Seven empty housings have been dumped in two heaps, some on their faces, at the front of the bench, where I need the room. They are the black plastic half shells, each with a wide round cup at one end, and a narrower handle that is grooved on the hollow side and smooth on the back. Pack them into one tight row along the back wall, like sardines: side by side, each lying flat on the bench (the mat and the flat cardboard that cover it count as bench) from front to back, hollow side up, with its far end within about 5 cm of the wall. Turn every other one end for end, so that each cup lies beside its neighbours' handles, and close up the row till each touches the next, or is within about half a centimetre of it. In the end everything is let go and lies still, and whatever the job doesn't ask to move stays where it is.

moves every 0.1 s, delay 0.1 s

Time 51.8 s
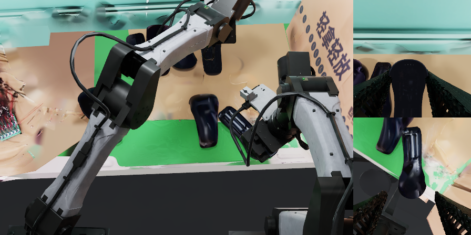C560 R548714361489598518580498560093 L522720446498574567600500503066

hold
hold
hold
L501498500
L501497500
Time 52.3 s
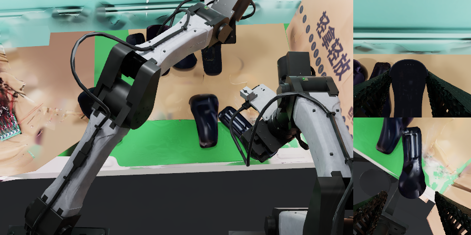C560 R548714361489598518580498560093 L522721446498574567600500503066

L501497500
R500508502 L497503501
R499515503 L495510501501499499490
R499520503 L493515501
R500517504 L492514500
R499514507 L493504500
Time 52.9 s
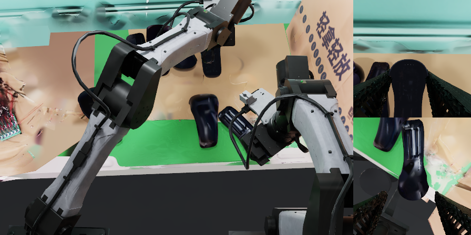C560 R548717360490598515580499560093 L521724446498574567600499503066

R499512508 L494499500
R499514507 L494500498
R498514506 L492500497
R498513506 L491501495
R498513506 L490501494
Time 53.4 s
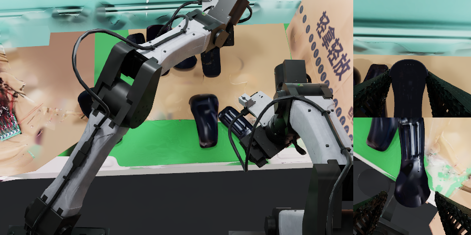C560 R549721361490598516580499559093 L521724448499572569600497504066

R497512505 L489502493497500502490
R497509504 L490502493497500502490
R497506504 L490502493497500502490
R498505504 L489502493497500502490
R498505503 L489502493497500502490
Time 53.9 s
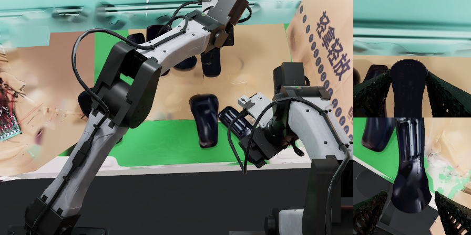C560 R549723362490598517581498559093 L521724448500571570600497504066

R498505502 L490502493496500502490
R498505502 L493502494497500502490
R498504501 L496502495497500502490
R499502501 L497502495497500502490
L499501496
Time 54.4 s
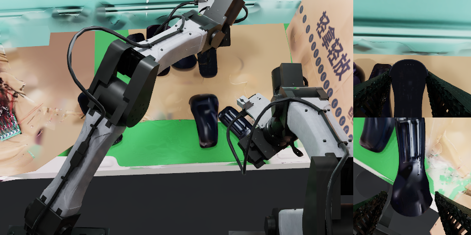C560 R548724363490598517580498559093 L519724447499572569600497504066

L499501497
L500500498
hold
hold
hold
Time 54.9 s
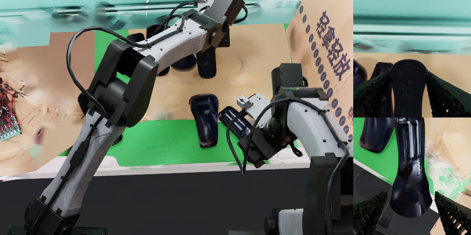C560 R548724363490598517580498559093 L518725446498574568600499504066

L502500501
L503499502
L503499502
R500500500500500500460 L503499502502500499517
R500500500500500500460 L503500502502500499517
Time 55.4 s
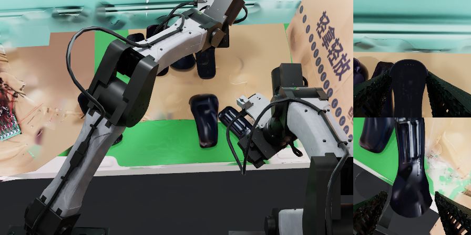C560 R548724363490598517580498559084 L518725446497574567600500504067

R500500500500500500476 L502500502501500499514
R500500500500500500483 L503499503
R500500500500500500483 L503499503
R500500500500500500483 L503499503
L503499503
L503499503
L503489501
L503480498
L502468491
L501455484
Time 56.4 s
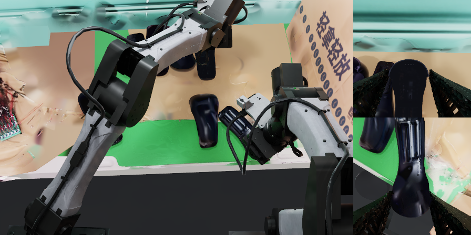C560 R548724363490598517580498559068 L518725446497575566600500504081

L499451483
R500492500 L493446474504499498500
R500484500 L486450466504499499500
R500481501 L484462467503499500500
R501469507500502500490 L483467470505498499500
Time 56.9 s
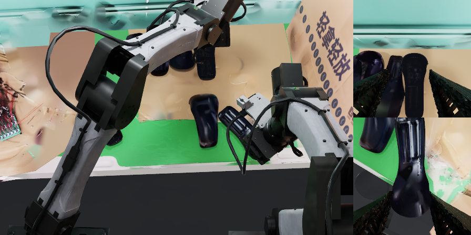C560 R548724363490598517580498559068 L514715438497576565600501503081

R503460511501503500490 L481472470506498498500
R503461510500504500490 L481476471506498499500
R507471517498509501490 L484474470507498498500
R511482523496513501490 L486473470509497497500
R513486530496515501490 L484477465508497498500
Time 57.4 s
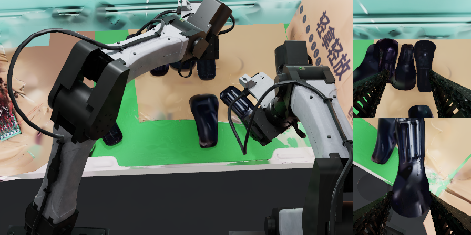C560 R548713370490597520583497556068 L507712425497576565600501503081

R513485536498517500490 L486481463508497498500
R512483539499518500490 L489484462507497498500
R511483540499518500490 L491487461507496498500
R507487540499518501490 L496489460506496498500
R504490539499519501490 L499491459506496498500
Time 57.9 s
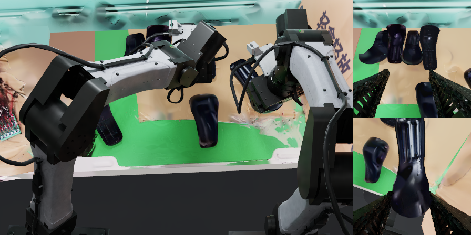C560 R551710386493598520591498541068 L503712409498575566600501503081

R501493538499519501490 L500492460505496498500
R496499537499518500490 L503494460505495499500
R491505536499517500490 L505495461505494499500
R486509535499515500490 L505497460504494500500
R484510536500514501490 L506501460502494503500
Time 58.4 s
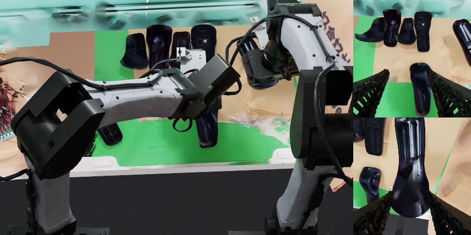C560 R550712400496598519598500521068 L509714393500574567600497502081

R485508536502513500490 L505502464502494504500
R485506536503512500490 L505503470502493505500
R488502531504510500490 L503502479503494506500
R489500529505507500490 L501506488503494506500
R491499525505505500490 L498508493503495506500
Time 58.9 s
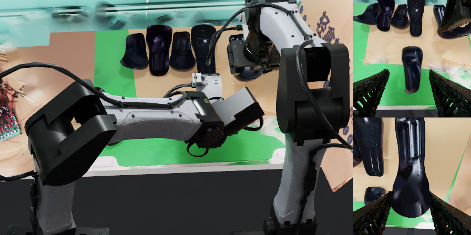C560 R543718410498599516600501509068 L516716380500575566600497504081

R490498524505503499490 L497508497503496505500
R491498522505502499490 L498507498503497505500
R492498520504502499490 L499504498504497504500
R494497519504502500490 L499502498504498504500
R495497519504502500490 L500501498504498504500
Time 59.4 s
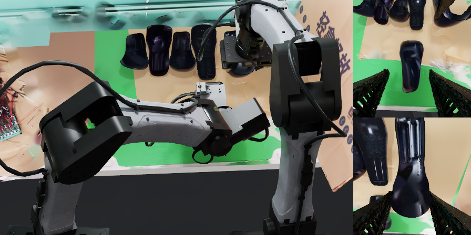C560 R539720414498598517600501506068 L517722378496575566600499507081

R495497517504501499490 L501501499504498504500
R494498517504501499490 L501501500504498504500
R495497515504501499490 L499499500504498504500
R497496514504501500490 L497497501504499503500
R499495513504501500490 L496495501504499503500
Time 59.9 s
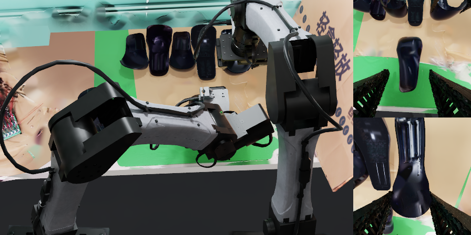C560 R538721416499598517600500505068 L519724377495576565600500507081

R500494513504501499490 L496494501504499503500
R500494513504500499490 L496494501504499503500
R500494513504500499490 L496494501504499503500
R500496510 L496495501504499503500
R500498505 L497496501503499503500
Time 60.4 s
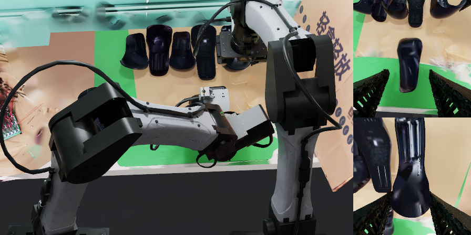C560 R538720419499598520600500504068 L519723378495574567600500507081

R500500502 L498497500
L498499500
L498501499
L498502499
L498502499
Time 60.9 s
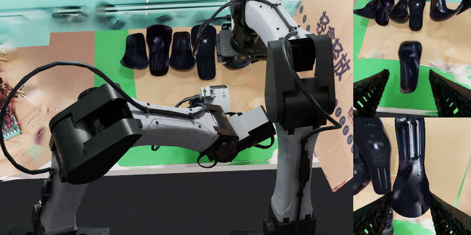C560 R538720419500598521600499504068 L518722378493572569600501508081

L499502499
hold
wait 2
R495506500 L500507506
R492511499 L500512510
R489516498501500500490 L499514514
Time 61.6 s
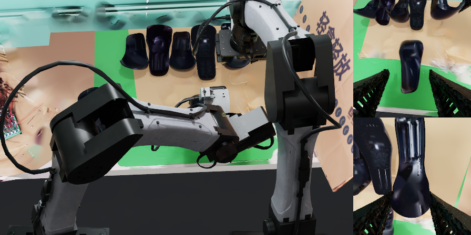C560 R537720420500598522600499505068 L518723378492572569600503508081

R493515496 L500510512
R497514494 L499508513
R500511495 L500509512
R500510494 L499511511500501498500
R500511493497502499490 L498512511
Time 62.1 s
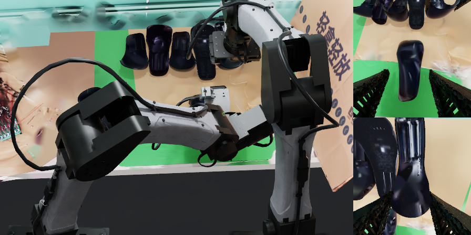C560 R534722421499597524600500506068 L518726381492572569600503508081

R500511492497502499490 L497512511
R499511492497501500490 L496514510
R499510492497501500490 L495514508
R500510492497501500490 L495513505
R500510492497501500490 L496510503
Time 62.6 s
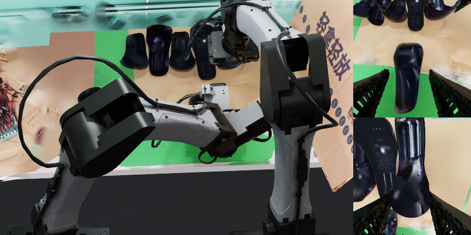C560 R533722421500597525600499505068 L519728384493571570600502509081

R501510491497501500490 L496509502
R501510491497501500490 L495509501
R501508492497500500490 L495509501
R500504496 L496508501
R500501498 L499505500
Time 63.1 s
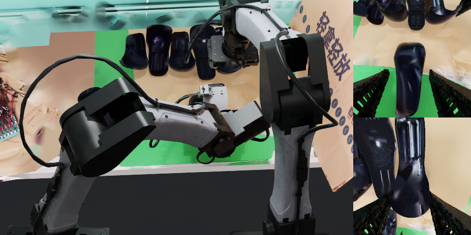C560 R533724419500597523600499504068 L518729384492571570600502508081

L501503500
L501502499
hold
hold
hold
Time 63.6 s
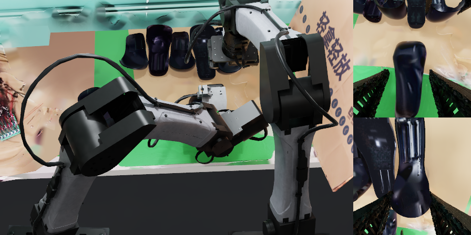C560 R533724419500597523600499504068 L518730384494572569600502507081

hold
R500501499499500500526 L499500500500500500460
R500501499499500500526 L499500500500500500460
R500501499499500500520 L499500500500500500474
L500500500500500500482
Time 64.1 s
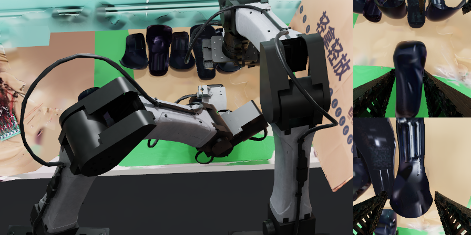C560 R533724419500597522600499504092 L518730384494572569600502507056

L500500500500500500482
L500500500500500500482
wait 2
R500489500
R500478499
R500462500502502502500 L500489500
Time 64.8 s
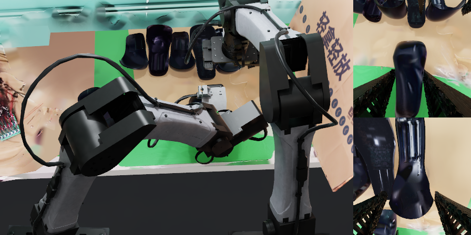C560 R533724419500598522600499504092 L518730384494572569600501507056

R502449500503503503500 L500479500
R505451502505508509500 L499466500500497495490
R509454505508513513500 L499452500500494491490
R510459507510516517500 L499446501498494483490
R514461511512518519500 L501444504498494476490
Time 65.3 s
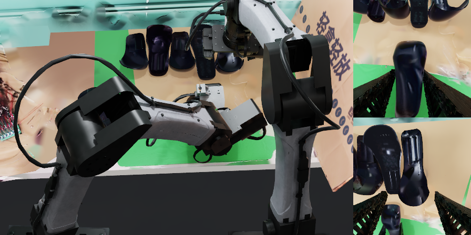C560 R533716421495597524600505499092 L516727383493574567600501509056

R513465511513518520500 L500450504497497472490
R510466514515517521500 L498462501495500472490
R507464516517517522500 L499472501494503471490
R505461518519516522500 L505472503496505470490
R504458518520516523500 L508469507498506468490
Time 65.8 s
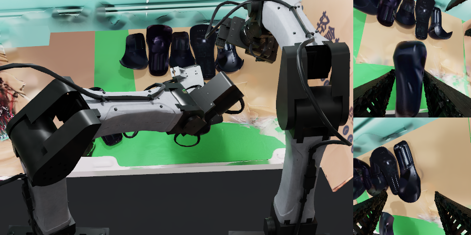C560 R538712421481593532594526478092 L511717385510579561596476515056

R503457517521515523500 L510465510500507467490
R501456514521515523500 L511462513501507466490
R499456512521514523500 L511461515503507465490
R495455510521513524500 L511459516504507465490
R493455508522513525500 L511457516505507465490
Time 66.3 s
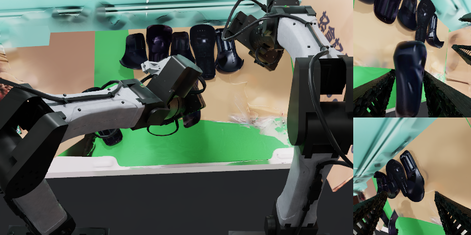C560 R538709421468582547579551465092 L506714388535576555584449517056

R490455505521512526500 L511453518506507464490
R488455503521511526500 L511450518507506463490
R485454503521510527500 L511448517507506463490
R482454501521509527500 L512446517507506463490
R478453498521507528500 L512444516507506463490
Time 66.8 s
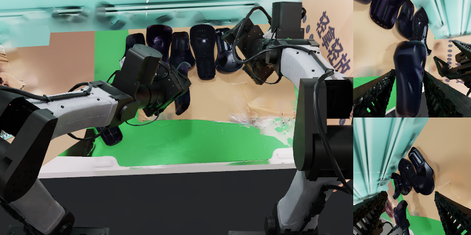C560 R534707416456567560555573459092 L502711395557562554564425520056

R476452496521505528500 L511444515506507463490
R472450492520502529500 L510447513505508464490
R469449489520500529500 L509451512503509465490
R470448486519499529500 L508457509501510468490
R473448486518498526500 L507460506501511471490
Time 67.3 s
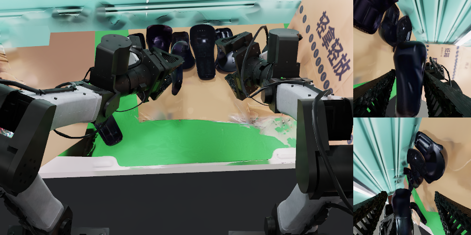C560 R526705409445547569525588460092 L501702402575539553533408521056

R479448489518498522500 L507462502502510475490
R481450499517498517500 L507465499503510479490
R482455505516498513500 L506468497504509483490
R482460508515498509500 L505471498504509485490
R485468507513498507500 L504474498504508488490
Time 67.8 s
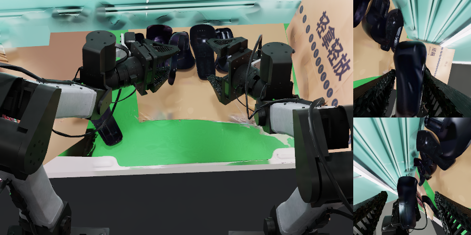C560 R518699406437530571505594466092 L500697404585523548512404525056

R488475508511499506500 L504477497504507489490
R491476509511500505500 L504477497504507490490
R491475509511500505500 L503477498504506491490
R491474509511500504500 L502479498504506491490
R494473509511500504500 L503480498505505492490
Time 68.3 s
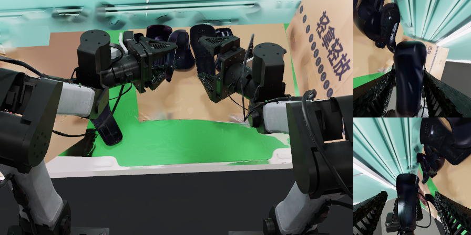C560 R513699407433526570501594466092 L500695405588517545505404527056

R497473509512501503500 L504481498505505494490
R499472509512501502500 L504482497505505495490
R499471508512501502500 L504482497506504496490
R499472508511501502500 L503482497506504496490
R499472508511501502500 L503484498505503497490
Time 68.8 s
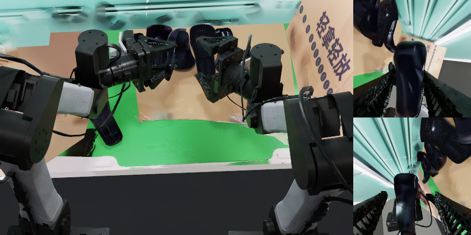C560 R512699407432524570500594467092 L500694405589514543502404527056

R499474507511501501500 L502488499504502498490
R500478506509501501500 L501491500503501499490
R500485503506501500500 L501493501
R501490501504501500500 L500494501
R500494500 L500495502
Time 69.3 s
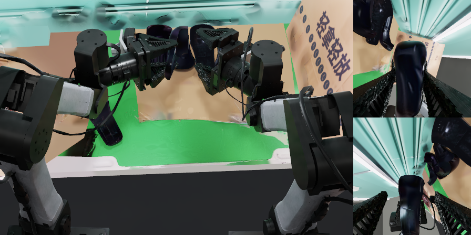C560 R512694409433518572498597474092 L500692404591511541500403524056

R500495499 L500495502
R500496499 L500495502
R500498499 L500495502
L500495502
L500496501
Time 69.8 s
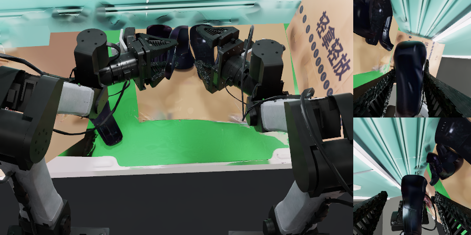C560 R512692409433516573498597476092 L500691404591510541500403524056

R500502499 L500497501
R500502499
R500502499
R500502499
hold
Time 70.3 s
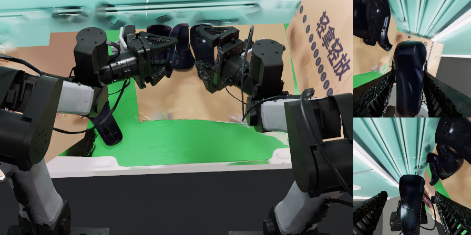C560 R512692409433516573498597476092 L500690404591510541500403523056

hold
L500502500
L500502500
R500502499
hold
hold
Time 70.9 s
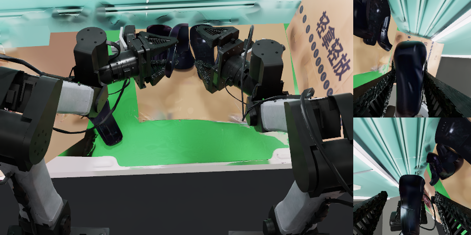C560 R512692409433516573498597476092 L500690404591510541500403523056

R495503506
R491504511499500501500
R488504515
R489505518
R492506517
R493505515498501502500
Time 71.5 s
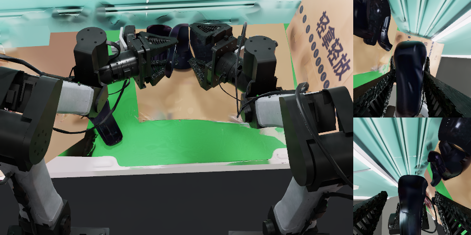C560 R508692411432516572499597477092 L500690404591510541500403523055

R494505514498501503500
R494506514498501503500
R494506514498501503500
R494505513498501502500
R496504511
